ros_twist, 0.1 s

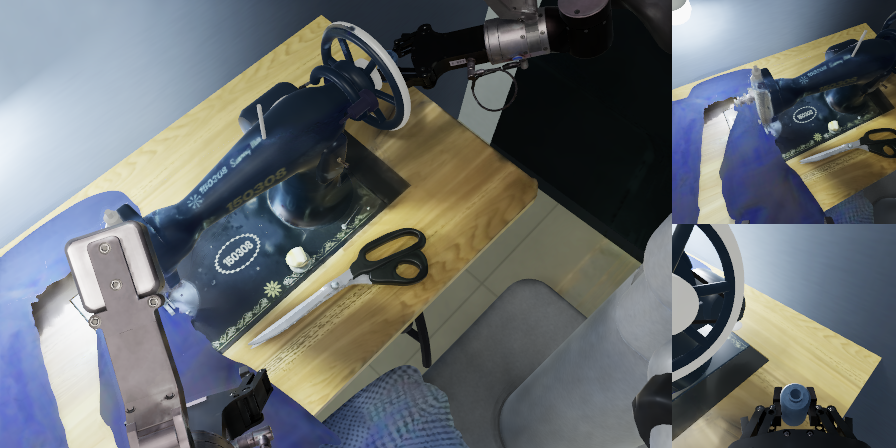R 485 -33 60, 68 62 -39, 68 -73 1, 22. L 253 432 240, 50 -23 -84, -38 -92 3, 71. Camera 93 433 783, 33 -31 -89, -69 -73 0

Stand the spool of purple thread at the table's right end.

right_twist: {linear: {x: 0.004, y: -0.001, z: -0.026}, angular: {x: 0.02, y: -0.03, z: 0.01}}
right_gripper: {position: 0.016}
left_twist: {linear: {x: 0.000, y: 0.000, z: 0.000}, angular: {x: 0.00, y: 0.00, z: 0.00}}
left_gripper: {position: 0.071}
